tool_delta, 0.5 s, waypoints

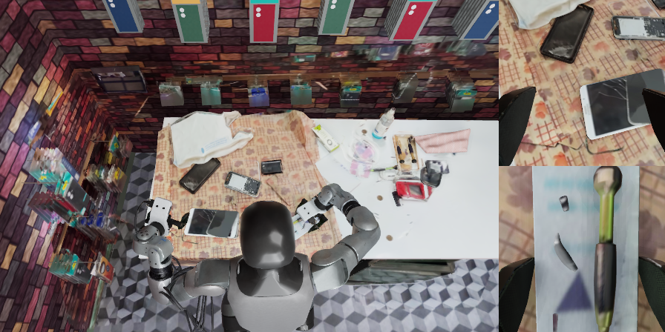R 182 1053 359, -44 85 -29, -52 2 86, 73. L -251 892 343, 27 60 76, 94 1 -34, 82. Camera 1065, -1 87 49, 100 2 0

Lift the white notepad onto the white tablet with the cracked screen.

R510504483498500500497 L500500500
